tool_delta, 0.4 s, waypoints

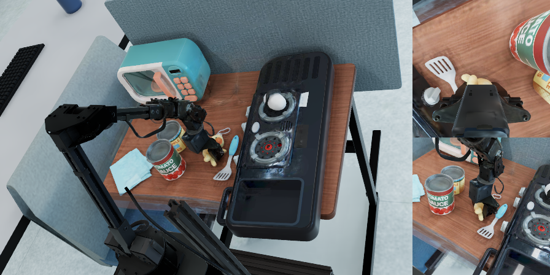R -301 725 607, -2 100 -1, -76 -1 65, 31. Camera 743, -31 71 64, 92 40 0

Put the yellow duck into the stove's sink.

R500499473501499500493
